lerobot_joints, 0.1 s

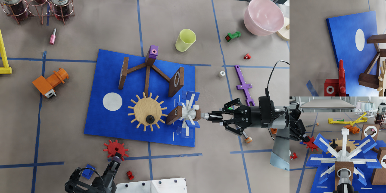R joints 26 -88 90 14 106 11, 323 -226 132, 15 86 -49, 99 -16 1, 29. L joints 12 -101 -102 -142 -33 -141, 209 126 64, 69 -40 -61, 53 -30 79, 10. Camera 152 199 850, 32 -22 -92, -8 -98 20
{"right_j1.pos": 25.7, "right_j2.pos": -87.6, "right_j3.pos": 89.6, "right_j4.pos": 13.9, "right_j5.pos": 105.6, "right_j6.pos": 10.5, "right_grip.pos": 33, "left_j1.pos": 12.1, "left_j2.pos": -100.8, "left_j3.pos": -101.5, "left_j4.pos": -142.4, "left_j5.pos": -33.4, "left_j6.pos": -141.0, "left_grip.pos": 11}

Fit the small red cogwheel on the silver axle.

{"right_j1.pos": 25.7, "right_j2.pos": -87.6, "right_j3.pos": 89.6, "right_j4.pos": 13.9, "right_j5.pos": 105.6, "right_j6.pos": 10.5, "right_grip.pos": 0, "left_j1.pos": 12.2, "left_j2.pos": -98.7, "left_j3.pos": -113.3, "left_j4.pos": -132.4, "left_j5.pos": -33.6, "left_j6.pos": -142.1, "left_grip.pos": 0}
